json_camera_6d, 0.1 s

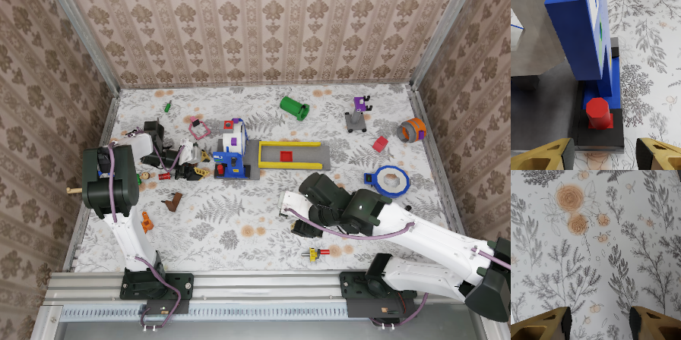R 111 128 850, -43 21 88, 28 -89 36, 36. L -157 -12 1022, 88 18 44, 0 92 -38, 38. Camera 948, -3 -49 -87
{"right": {"position": [0.111, 0.128, 0.850], "rotation": [-0.856, -0.401, -0.326, 0.282, -0.891, 0.355], "gripper": 0.036}, "left": {"position": [-0.157, -0.012, 1.022], "rotation": [0.472, -0.340, -0.813, 0.002, 0.923, -0.384], "gripper": 0.038}}

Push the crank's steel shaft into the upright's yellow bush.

{"right": {"position": [0.148, 0.161, 0.847], "rotation": [-0.935, -0.276, -0.224, 0.164, -0.894, 0.418], "gripper": 0.037}, "left": {"position": [-0.157, -0.012, 1.022], "rotation": [0.472, -0.340, -0.813, 0.002, 0.923, -0.384], "gripper": 0.038}}
